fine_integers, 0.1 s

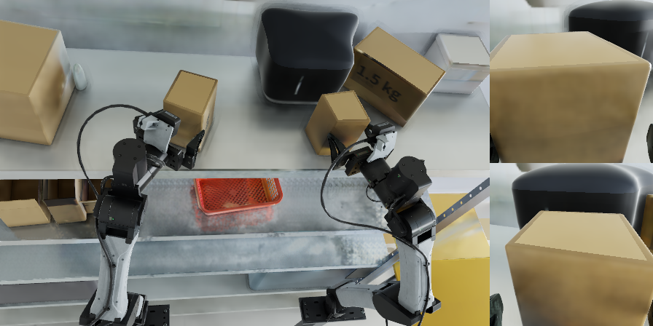R 274 -207 905, 94 33 -4, 33 -94 1, 98. L 288 181 906, 83 -55 -4, -55 -83 1, 98. Camera -257 200 1647, 51 -17 -84, -9 -98 15
27421,-20652,90456,-20799,-3635,-20087,9820,28807,18141,90601,19310,-5662,18447,9820

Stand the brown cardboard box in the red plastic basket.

27715,-20177,90839,-20598,-3517,-20337,9820,29774,17679,91176,19276,-5489,18911,9820
